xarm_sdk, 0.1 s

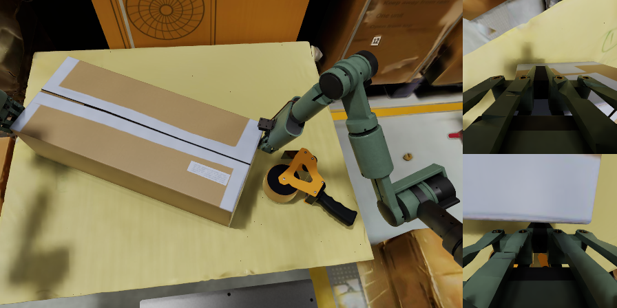R 536 -117 105, 16 21 -96, 91 -42 6, 0. L 651 519 101, 17 -18 -97, 88 -41 23, 0. Camera 148 67 860, 43 -11 -89, -12 -99 7
right.set_servo_cartesian([535.7, -117.5, 105.3, 176.4, -15.0, 66.1])
right.set_gripper_position(0)
left.set_servo_cartesian([651.5, 518.6, 100.6, 166.8, 5.2, 63.8])
left.set_gripper_position(0)

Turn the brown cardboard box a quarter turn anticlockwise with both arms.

right.set_servo_cartesian([551.2, -116.7, 108.3, 175.3, -15.6, 68.4])
left.set_servo_cartesian([637.7, 519.1, 99.8, 168.8, 6.3, 66.0])
